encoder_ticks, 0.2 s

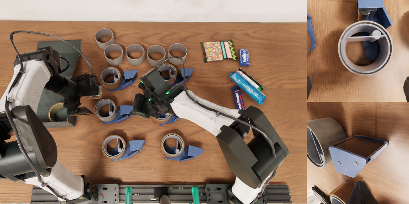R joints 41 113 71 -20 -31 53, 287 100 68, -3 63 -77, -10 -77 -63, 0. L joints 13 108 81 -71 25 104, 320 256 105, -5 -44 -90, -100 -2 6, 95. Camera 77 38 777, 33 -1 -94, -1 -100 1
2512,3335,2852,1824,1698,2647,0,2194,3282,2965,1239,2333,3231,95

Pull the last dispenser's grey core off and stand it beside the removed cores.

2509,3297,2855,1834,1692,2657,0,2207,3250,2902,1272,2356,3270,96
